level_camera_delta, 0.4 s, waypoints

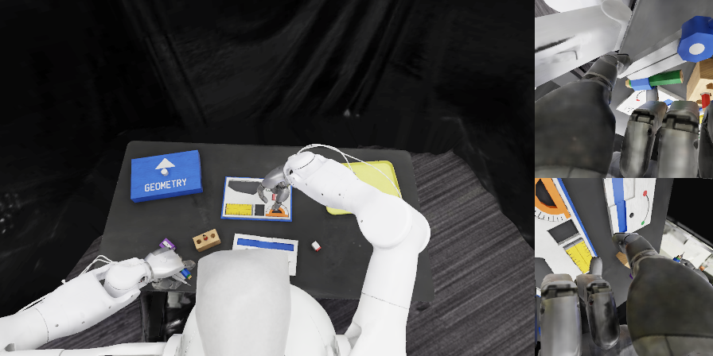R 11 1010 383, -9 90 -43, 57 -31 -76, 28, tips -45 -78 198, -43 -114 198, -22 -77 99, -3 -78 93, 16 -85 82. L -269 1041 153, 12 99 -7, 48 1 88, 36, tips -50 70 198, -51 117 198, -28 75 100, -8 77 94, 9 86 86. Camera 1154, 0 90 43, 100 0 0

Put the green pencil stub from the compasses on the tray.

R488473470465542503499m500500500 L500500500500500500493t500500500r500500500l500500500
